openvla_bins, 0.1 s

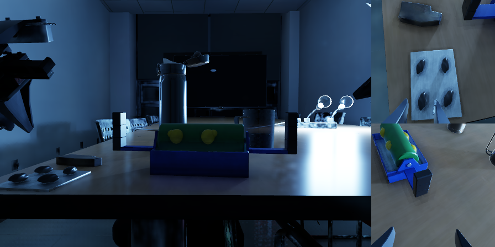R 243 -45 414, -63 50 60, 61 -16 78, 55. L -206 -2 381, 15 71 69, 96 5 -26, 25. Camera 92, 0 -100 -4

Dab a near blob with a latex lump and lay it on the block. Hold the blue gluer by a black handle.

124 129 135 123 115 123 163 132 131 133 118 130 130 73
